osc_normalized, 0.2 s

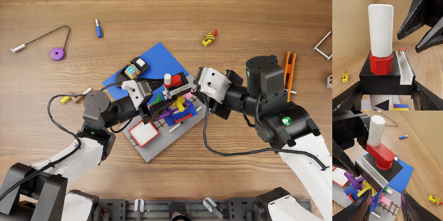R 291 -53 263, 48 69 -54, 88 -40 27, 34. L 298 23 223, 41 -91 -2, -91 -41 3, 52. Camera 29 21 890, 31 1 -95, -1 -100 -1

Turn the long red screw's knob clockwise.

[0.011, 0.059, 0.064, 0.054, 0.093, 0.026, 0.24, 0.000, 0.000, 0.000, 0.000, 0.000, 0.000, -0.01]
